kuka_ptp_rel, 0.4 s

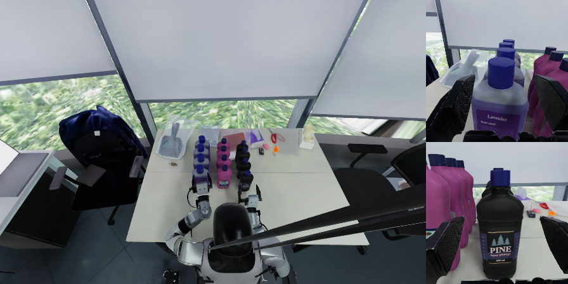R joints 0 -22 24 -28 11 -3 -28, 308 -131 146, 99 -2 14, -2 -100 -1, 83. L joints -32 37 -26 -46 -48 32 71, 333 114 231, 99 12 9, 12 -99 2, 63. Camera -107 62 1010, 64 -1 -76, -3 -100 -1

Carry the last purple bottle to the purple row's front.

R: GRIP(84.0)
L: PTP_REL {A1 0.26, A2 -0.02, A3 -0.36, A4 -0.89, A5 0.01, A6 0.32, A7 0.77}
L: GRIP(63.9)
